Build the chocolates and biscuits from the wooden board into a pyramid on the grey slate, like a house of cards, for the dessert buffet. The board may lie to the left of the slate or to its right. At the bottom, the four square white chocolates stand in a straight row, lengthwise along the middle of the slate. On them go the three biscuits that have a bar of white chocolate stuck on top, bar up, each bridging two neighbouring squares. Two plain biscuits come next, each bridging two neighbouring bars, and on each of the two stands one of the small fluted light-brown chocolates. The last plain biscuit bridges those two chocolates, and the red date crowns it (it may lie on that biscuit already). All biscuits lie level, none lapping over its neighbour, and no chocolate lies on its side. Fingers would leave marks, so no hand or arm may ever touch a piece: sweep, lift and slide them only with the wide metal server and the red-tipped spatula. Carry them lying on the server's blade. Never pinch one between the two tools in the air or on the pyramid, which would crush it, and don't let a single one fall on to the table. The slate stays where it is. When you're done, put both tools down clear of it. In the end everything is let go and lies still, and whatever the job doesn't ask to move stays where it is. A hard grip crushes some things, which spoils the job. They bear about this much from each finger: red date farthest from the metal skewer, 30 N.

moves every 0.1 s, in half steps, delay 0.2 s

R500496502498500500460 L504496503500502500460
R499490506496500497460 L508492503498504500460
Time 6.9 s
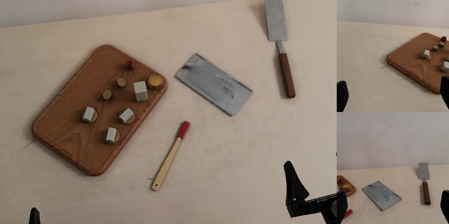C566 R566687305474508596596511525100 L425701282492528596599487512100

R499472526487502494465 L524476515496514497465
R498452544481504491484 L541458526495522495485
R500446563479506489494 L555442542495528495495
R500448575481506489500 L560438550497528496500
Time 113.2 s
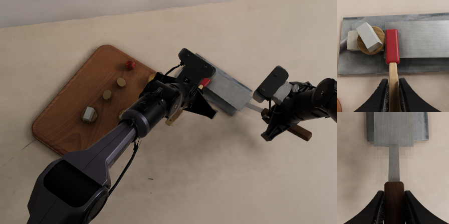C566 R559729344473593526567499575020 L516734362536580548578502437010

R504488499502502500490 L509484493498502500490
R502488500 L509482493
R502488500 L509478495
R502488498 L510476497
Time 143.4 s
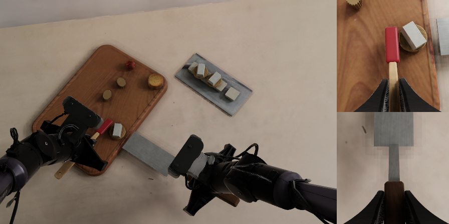C566 R514729306470593521557500582020 L455731329528586542580503440010

R496492503 L501482508
R497494504 L501484508
R500496502 L499486506
L500492502
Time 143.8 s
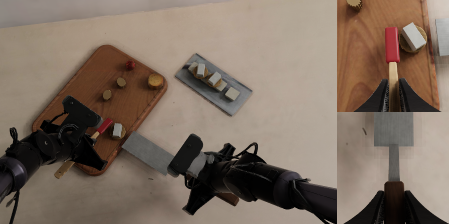C566 R514728307469593522557500582020 L455730330528586543580503440010

L500496500
hold
hold
hold
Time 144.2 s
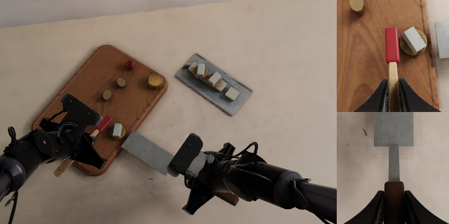C566 R514728307469593522557500582020 L455729330528586543580504440010

R500498500 L500496500500498500490
R500496500 L498494500
R500494502 L498488498498494500490
R502492502 L499484496498494502490
R501494504 L499484496496490501490
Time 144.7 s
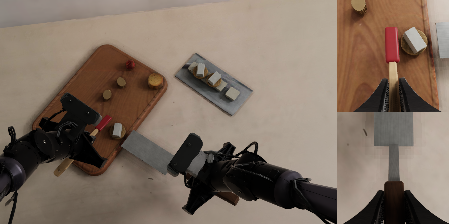C566 R514728307469593522557500582020 L455728330528586544581503442010

R503494504500498500490 L497488496496490501490
R503498504 L503494496496492501490
R503500504 L505500495
R502506502 L509506495
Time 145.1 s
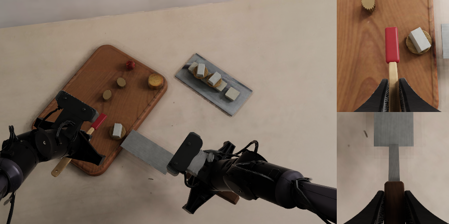C566 R514727307469593522556499583020 L453726330524587543584503447010

R502512502 L510512497
R502516502 L511516495
R502520502 L511520495
R504524501 L511524495
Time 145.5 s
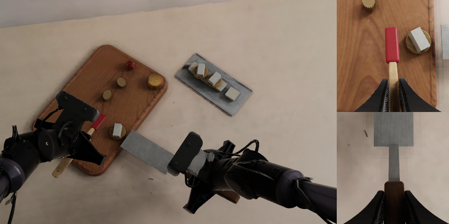C566 R514727307469592522555499583020 L453726330523587543585503448010

R504522499 L509522495
R506518499 L507520495
R506514499 L505518495
R506512499 L505516493
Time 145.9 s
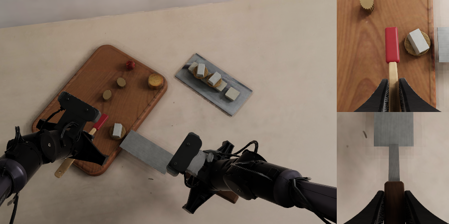C566 R513728308469592522555499583020 L454727330524587544585503448010

R506512499 L505516493
R506512499 L505516493
R504510501 L503512494
R502506500 L502508498
